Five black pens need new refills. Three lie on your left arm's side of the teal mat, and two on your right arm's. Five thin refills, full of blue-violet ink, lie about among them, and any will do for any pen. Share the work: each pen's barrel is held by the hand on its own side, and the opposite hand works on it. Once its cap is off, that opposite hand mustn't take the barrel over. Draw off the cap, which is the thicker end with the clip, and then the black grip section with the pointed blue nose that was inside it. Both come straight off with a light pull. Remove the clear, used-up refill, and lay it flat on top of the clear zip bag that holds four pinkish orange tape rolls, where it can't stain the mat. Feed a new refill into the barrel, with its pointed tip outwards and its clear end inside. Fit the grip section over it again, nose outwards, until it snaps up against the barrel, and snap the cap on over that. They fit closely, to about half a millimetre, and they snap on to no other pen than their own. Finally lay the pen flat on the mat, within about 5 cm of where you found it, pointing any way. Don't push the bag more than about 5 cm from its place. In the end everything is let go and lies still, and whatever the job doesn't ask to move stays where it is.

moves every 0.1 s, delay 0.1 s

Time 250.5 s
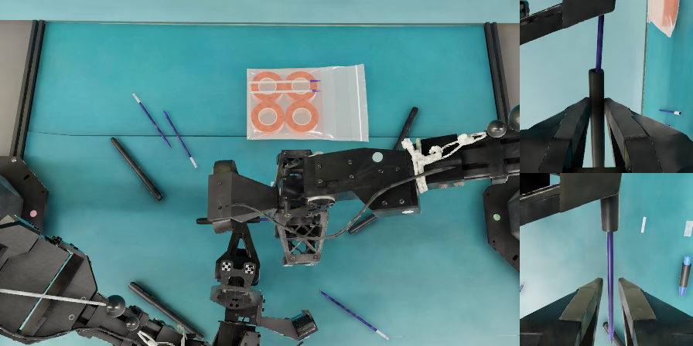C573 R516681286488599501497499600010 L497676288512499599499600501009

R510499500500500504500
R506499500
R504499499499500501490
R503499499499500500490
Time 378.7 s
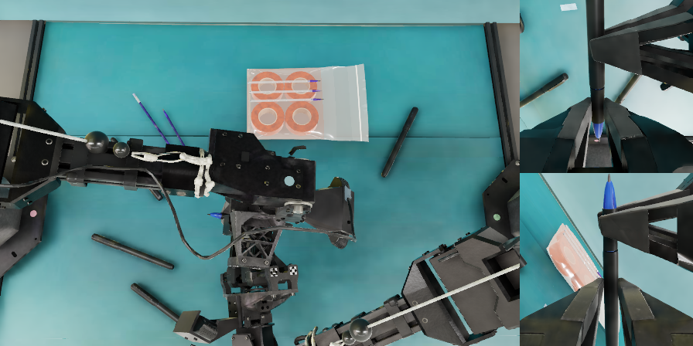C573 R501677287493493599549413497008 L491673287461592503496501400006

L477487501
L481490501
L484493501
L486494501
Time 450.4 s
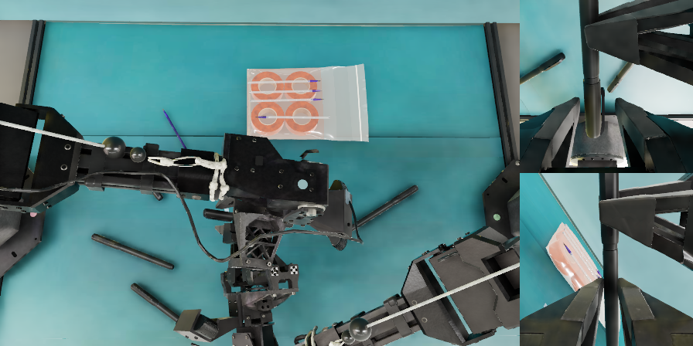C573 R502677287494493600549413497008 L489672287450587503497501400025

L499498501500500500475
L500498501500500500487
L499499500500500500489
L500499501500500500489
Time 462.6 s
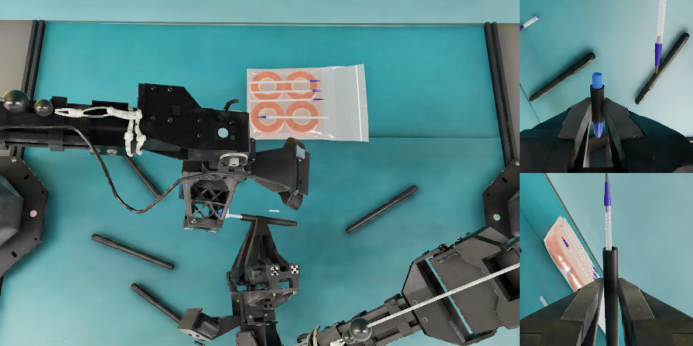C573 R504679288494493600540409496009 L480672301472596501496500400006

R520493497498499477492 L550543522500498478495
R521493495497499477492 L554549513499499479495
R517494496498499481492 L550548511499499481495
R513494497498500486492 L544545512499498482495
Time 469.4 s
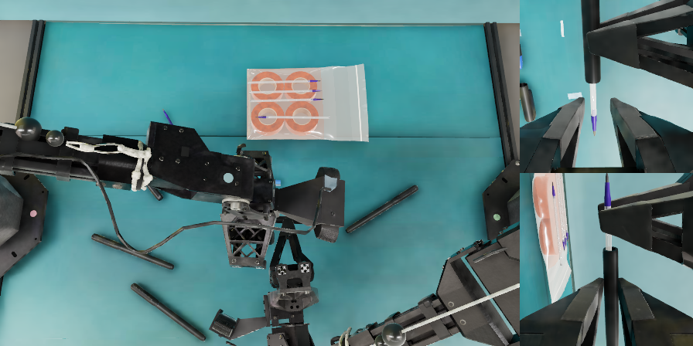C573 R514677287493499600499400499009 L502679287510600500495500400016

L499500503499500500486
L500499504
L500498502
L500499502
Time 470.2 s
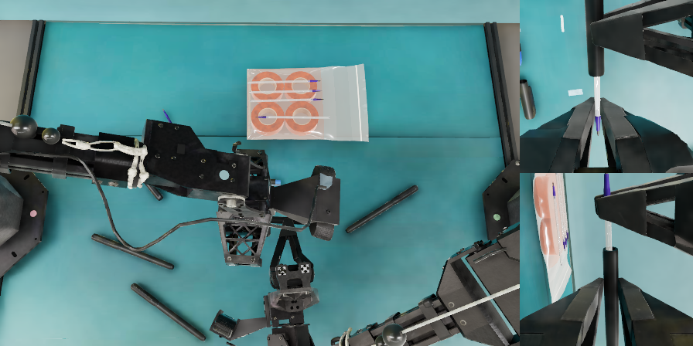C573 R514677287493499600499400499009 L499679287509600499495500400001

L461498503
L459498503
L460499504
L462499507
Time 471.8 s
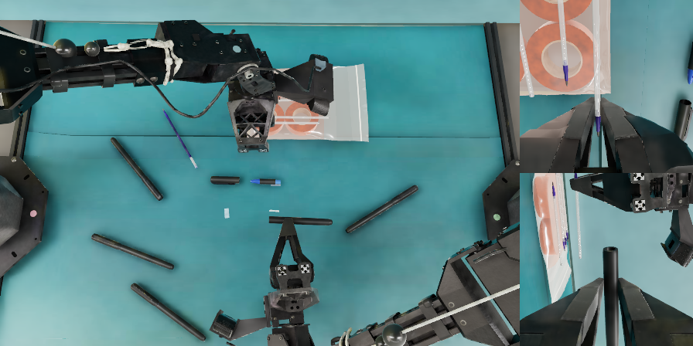C573 R514677287493499600499400499009 L504691331510600499500499400001

L509520506
L506512504
L504506504
L503503503
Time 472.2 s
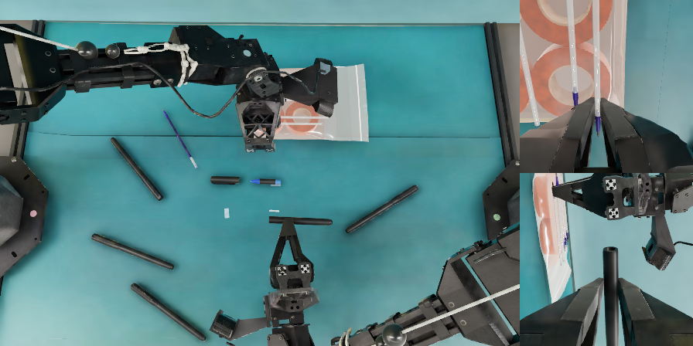C573 R514677287493499600499400499009 L506697333510600499500499400001

L503502503
L502502503500499500514
L501503503500499500510
L502500503500499500507
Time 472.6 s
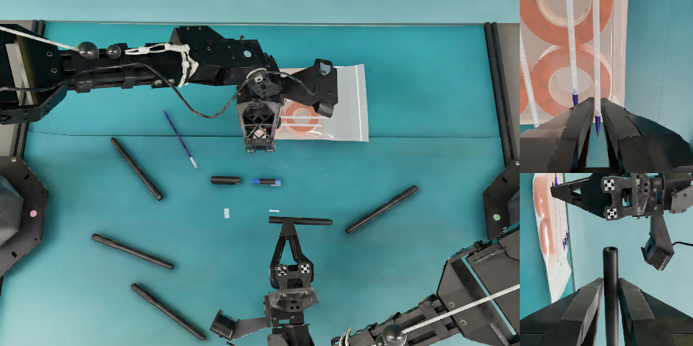C573 R514677287493499600499400499009 L506697333510600499500499400006

L501500502
hold
hold
hold
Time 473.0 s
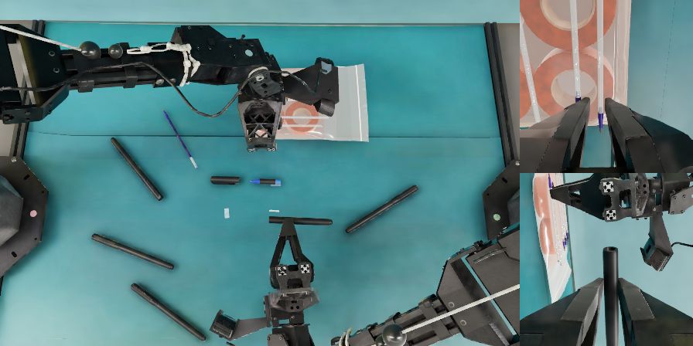C573 R514677287493499600499400499009 L506697334510600499501499400010

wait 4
L498489501500500500506
L495479499500501500506
L486480497501511500500
L478482495502522500500
L468490491502528501500
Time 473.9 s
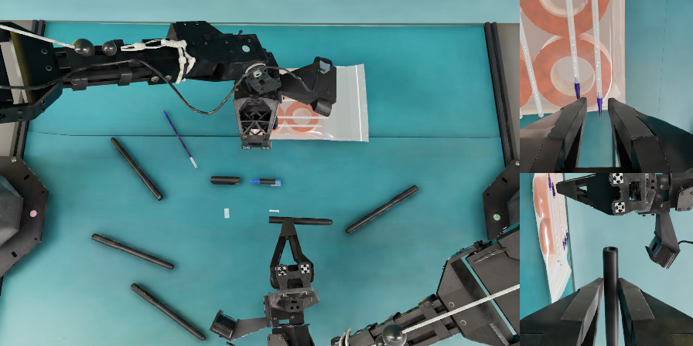C573 R514677287493499600499400499009 L503694333508600499493499400014

L462497491501529502500
L460500489501529502500
L460501489501529502500
L459501489501530502500
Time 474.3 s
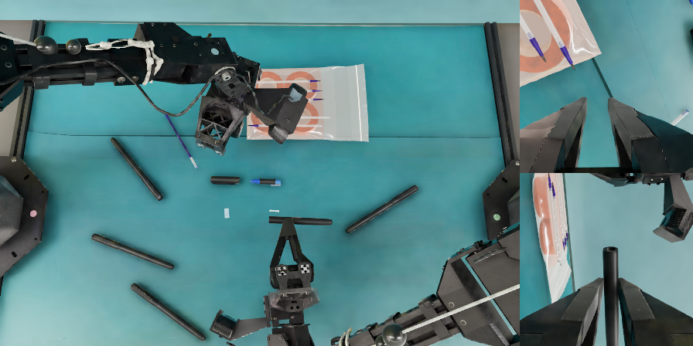C573 R514677287493499600499400499009 L491694331504600497457500410014

L459501488501530502500
L460502488502529502500
L460504489502529502500
L467506490501523502500
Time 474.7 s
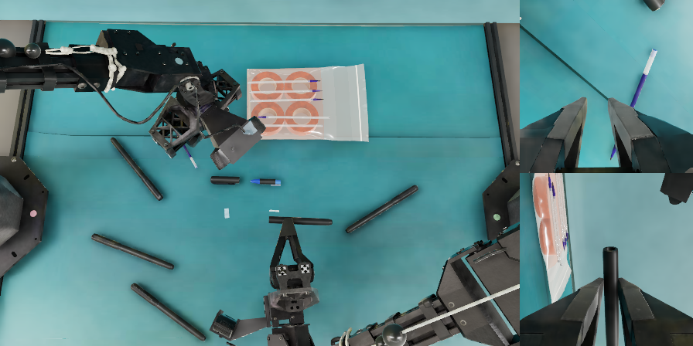C573 R514677287493499600499400499009 L479695327501600498427499432014

L473507493500517502500
L483511495500509502500
L489514497500504501500
L493511497
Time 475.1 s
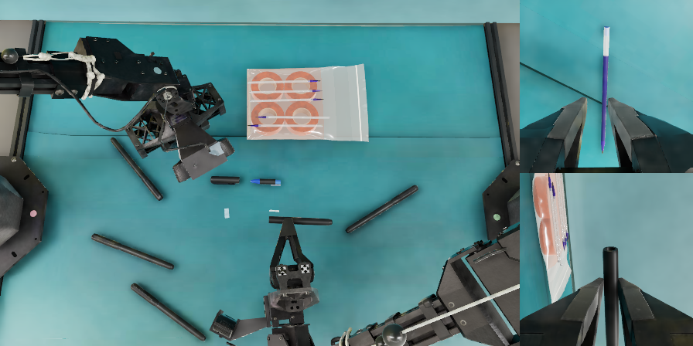C573 R514677287493499600499400499009 L472697326500600499415499447014

L493508496
L493506497
L494505497
L494505497
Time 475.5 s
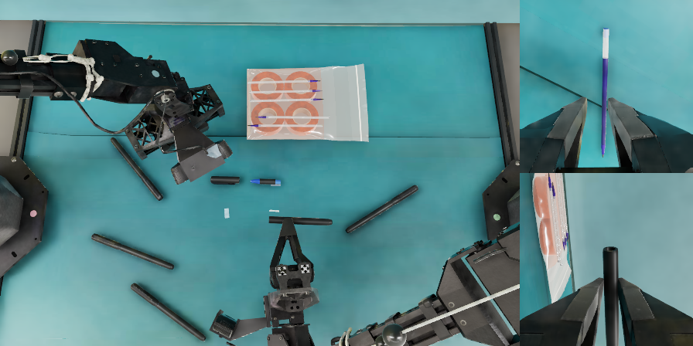C573 R514677287493499600499400499009 L472698326501600499415500447014

L494505497
L497503498
L499502499
hold
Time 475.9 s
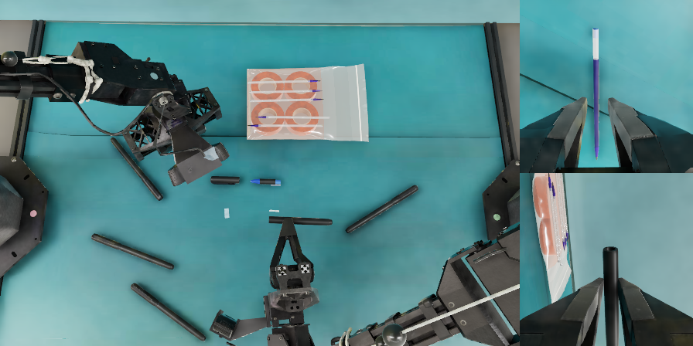C573 R514677287493499600499400499009 L470699325499600499415499448014

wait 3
L501503501
L501507501500501500500
L501508501
L501506501
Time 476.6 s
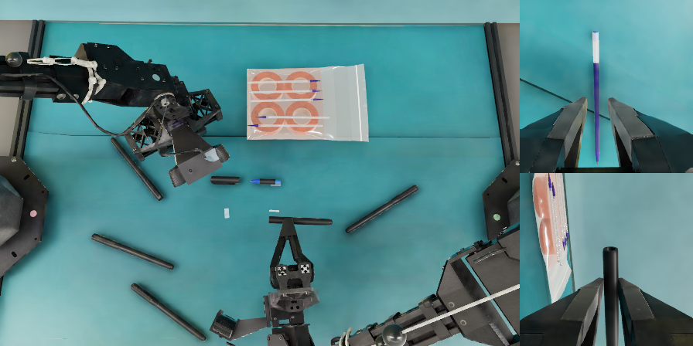C573 R514677287493499600499400499009 L471700325499600498414499448014

L499506500
L499507500
L499509500
L499506499
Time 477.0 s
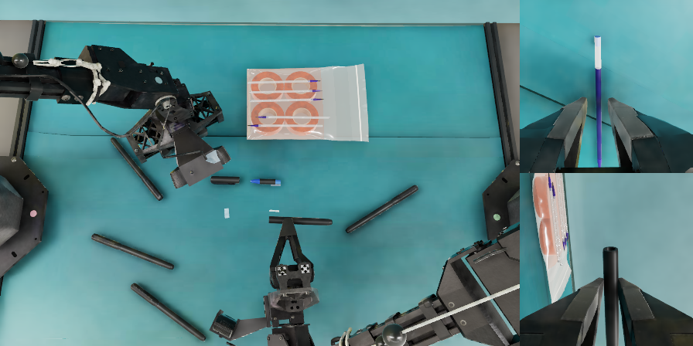C573 R514677287493499600499400499009 L471703326499600499414499449014

L498503500
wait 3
L498502500
hold
hold
L499501500500501501485
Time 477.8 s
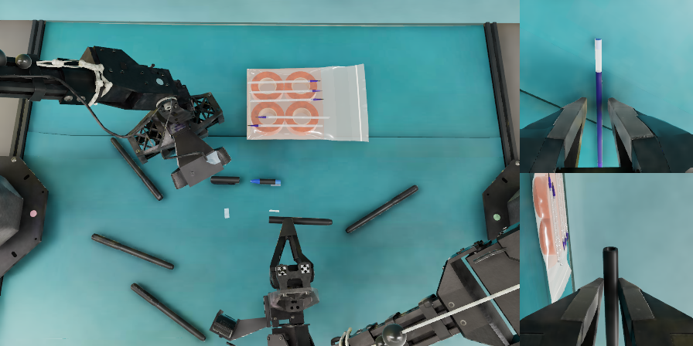C573 R514677287493499600499400499009 L471703326499600499414499449014

L499501500500500501485
L498502500499500501494
L498502499
L498502499
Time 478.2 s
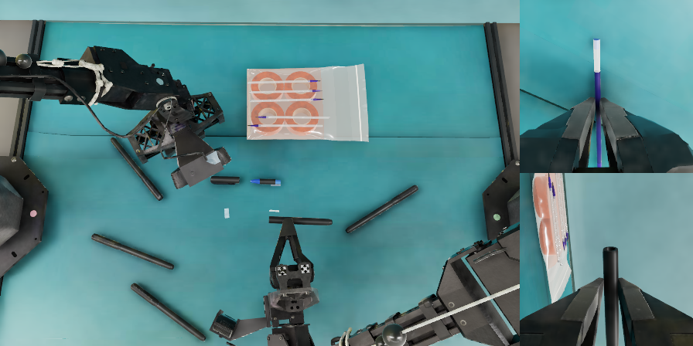C573 R514677287493499600499400499009 L471703326500600499414499449002

L498502500
L498489499
L498477499
L505467493501493500499
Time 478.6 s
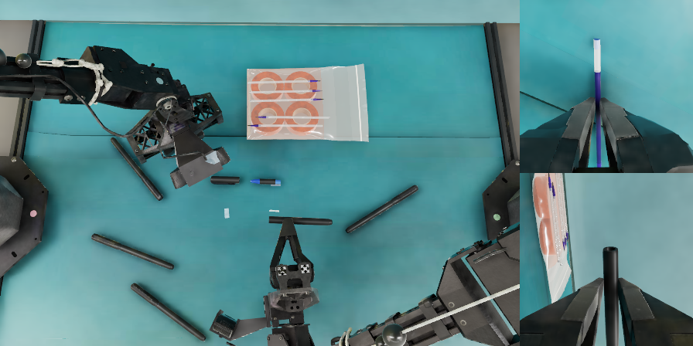C573 R514677287493499600499400499009 L470703325497600497414496449002

L515460489502486498499
L523465479502480497499
L526471472502476498499
L527475469502475498499
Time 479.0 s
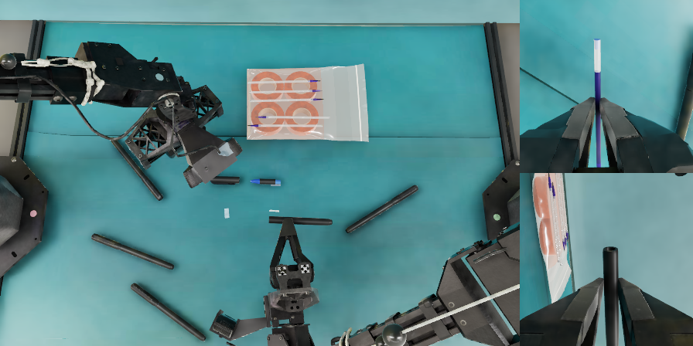C573 R514677287493499600499400499009 L472694321496600497427495432002

L528475469502474497499
L527476469502474498499
L527477469502474498499
L526479469502474498499
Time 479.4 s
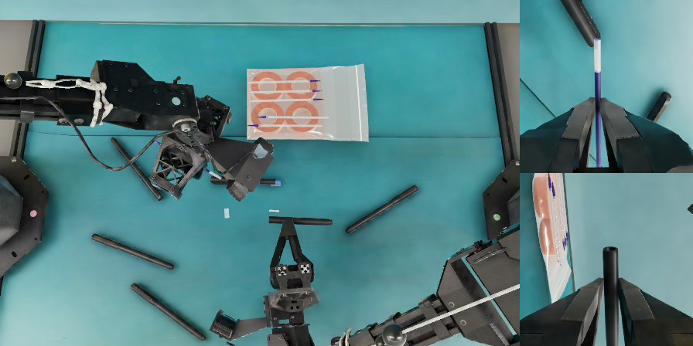C573 R514677287493499600499400499009 L479688311496600499456497410002

L526480468501474499499
L525480467501476499499
L524480465501478499499
L519480463501487498499
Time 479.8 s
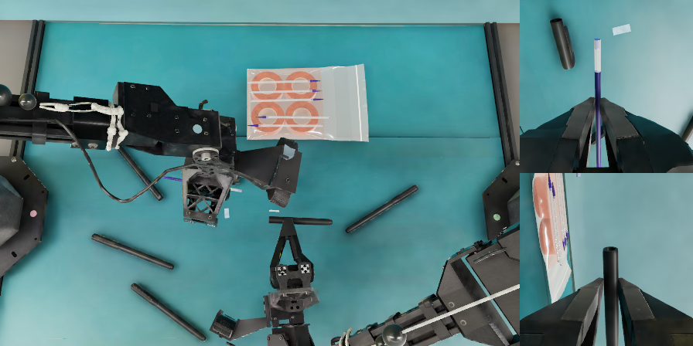C573 R514677287493499600499400499009 L486683300496600499488499401002

L515481463501496498499
L515485473
L515489483
L512491492
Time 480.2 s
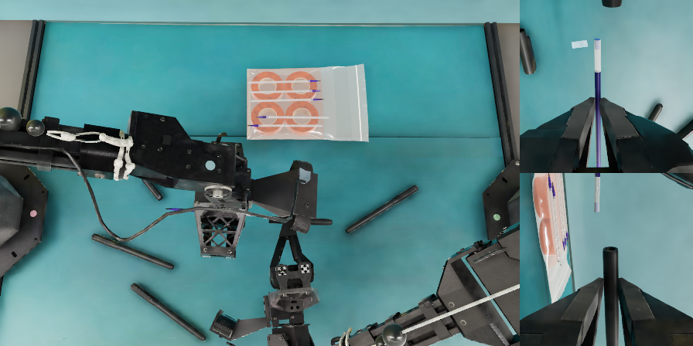C573 R514677287493499600499400499009 L490679290495600500495500400002

L509493497
L506493498
L505493498
L505493498
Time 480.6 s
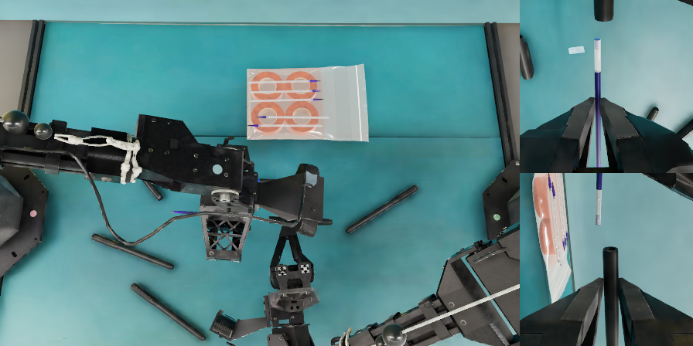C573 R514677287493499600499400499009 L491679289495600500496500400002

L505493498
L504494498
L502496498
L501496498
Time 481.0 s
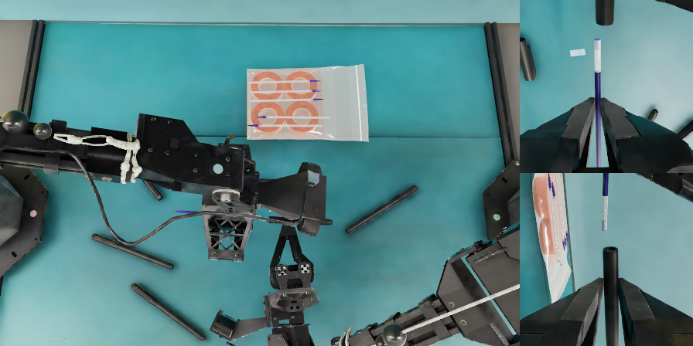C573 R514677287493499600499400499009 L492678289497600500496500400002

L501497498
L501498500
hold
L500498501
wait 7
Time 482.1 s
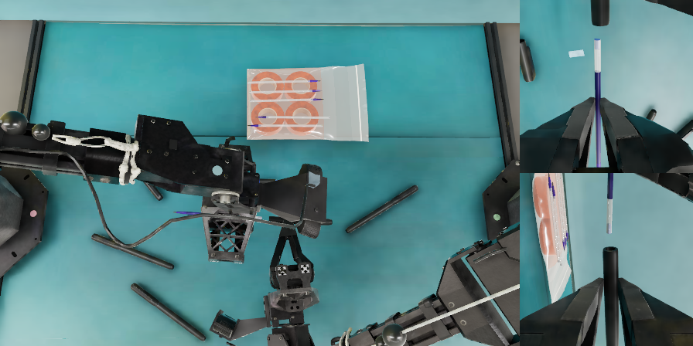C573 R514677287493499600499400499009 L493677288497600500495500400002

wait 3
L501501499
L503501499
L504502499
L505502499
L503503499
L502504498
L502505499
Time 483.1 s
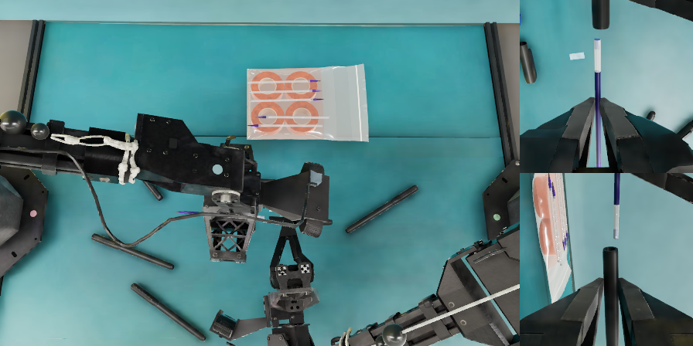C573 R514677287493499600499400499009 L494676288499600500496500400002

L502505499
L502505498
L500505499
L501503500
hold
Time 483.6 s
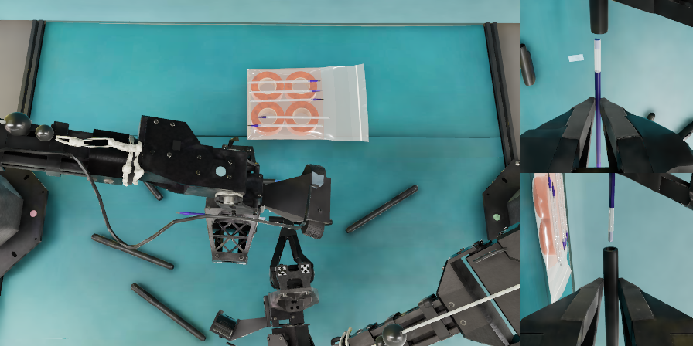C573 R514677287493499600499400499009 L494677288498600500496500400002

hold
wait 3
L500500500500501499499
L501500499500502499499
L502500500
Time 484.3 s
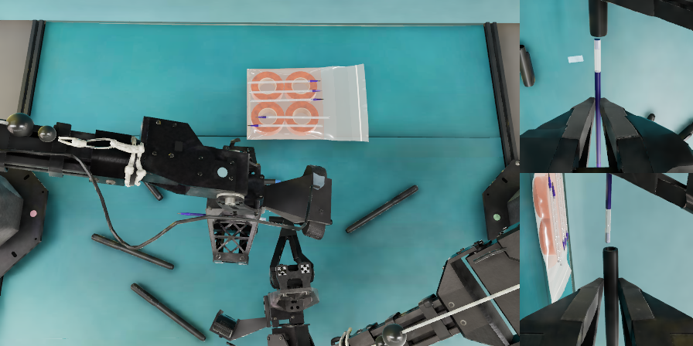C573 R514677287493499600499400499009 L494678288498600500495500400002

L502500500500502498499
L504499501
L504500501500501497499
L504499500
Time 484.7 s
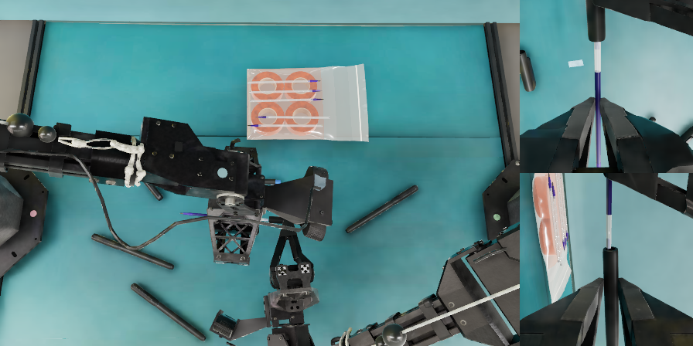C573 R514677287493499600499400499009 L495678288499600500494500400002

L504500500
L503499500500501498499
L503500501
L505500500
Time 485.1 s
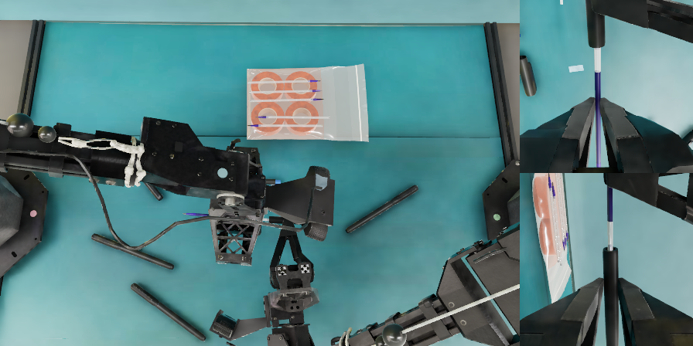C573 R514677287493499600499400499009 L496678288501600500494500400002

L507500500500500499499
L507500500
L507500500
L508500500
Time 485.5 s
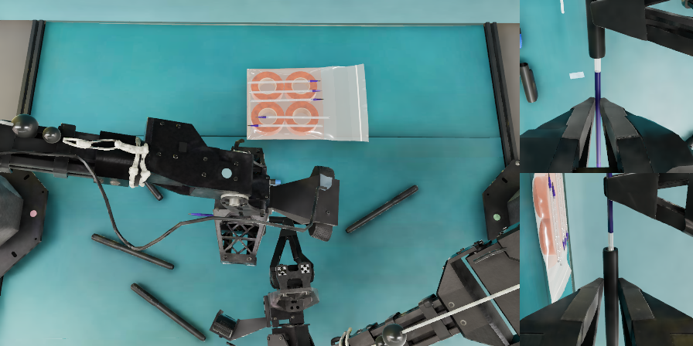C573 R514677287493499600499400499009 L498678288502600500494500400002

L508500500
L508499500500499500499
L509500499
L509499499
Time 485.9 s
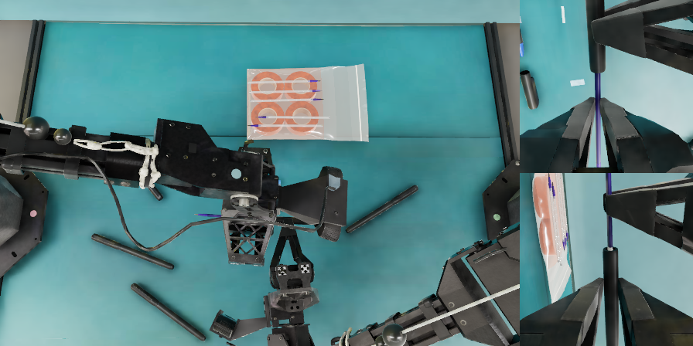C573 R514677287493499600499400499009 L501678288502600500494500400002

L505499500
L502499500
hold
hold
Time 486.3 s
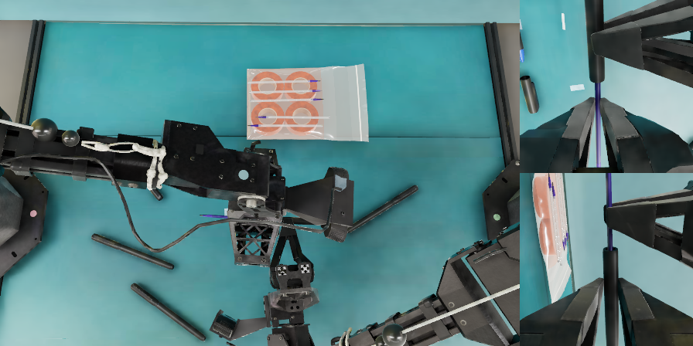C573 R514677287493499600499400499009 L502678287502600500495500400002

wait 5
L501499500500500500514
L500500501500500500509
L500500500500500500505
hold
hold
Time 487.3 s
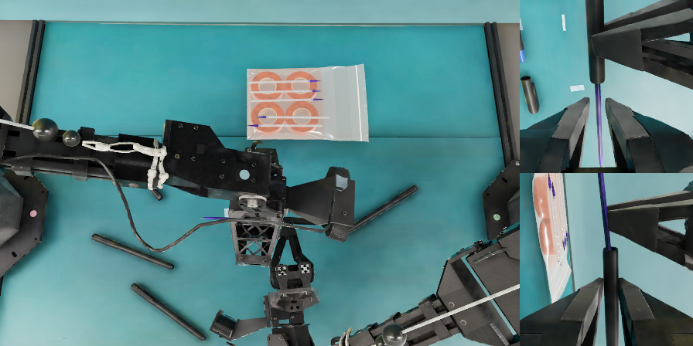C573 R514677287493499600499400499009 L503678287502600500495500400010

hold
L491502501500500497500
L482504501499500494500
L475503501499499491500
L472500502499499489500
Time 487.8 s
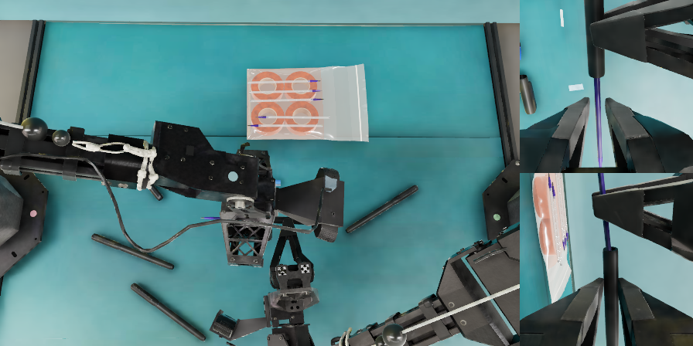C573 R514677287493499600499400499009 L499680287506600500495500400010

L476500502499499491500
L481500502500499493500
L488500501500500497500
L494499501
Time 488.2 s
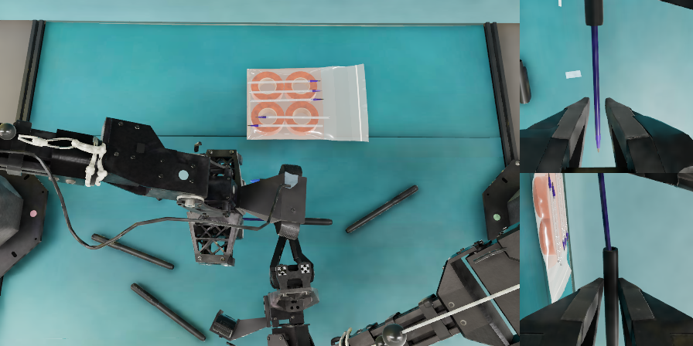C573 R514677287493499600499400499009 L493680288516599499495500400010

L496499501500500500490
L496500502500500500490
L497499501
L497499502
